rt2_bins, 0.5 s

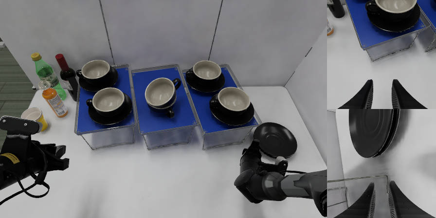R 319 -288 74, 71 -37 -60, -60 13 -79, 15. L 234 273 270, 66 -14 -74, -20 -98 1, 21. Camera 1 8 732, 61 0 -79, 0 -100 0

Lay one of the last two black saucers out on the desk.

0 128 100 126 145 133 104 221 128 128 128 128 128 128 199
